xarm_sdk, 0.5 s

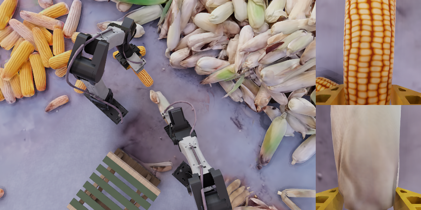R 135 -35 91, 8 20 -98, 96 -29 2, 47. L 225 311 91, -6 -29 -96, -99 10 3, 41. Camera 78 4 1186, 7 8 -99, 66 -75 -1
right.set_servo_cartesian([135.0, -34.9, 90.8, 178.7, -12.2, 73.7])
right.set_gripper_position(426)
left.set_servo_cartesian([224.7, 311.2, 91.0, 178.0, -16.9, -95.1])
left.set_gripper_position(371)

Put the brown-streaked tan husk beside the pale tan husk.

right.set_servo_cartesian([130.2, -36.0, 100.2, 180.3, -14.5, 74.6])
right.set_gripper_position(27)
left.set_servo_cartesian([228.7, 313.2, 94.8, 179.2, -17.8, -93.7])
left.set_gripper_position(0)
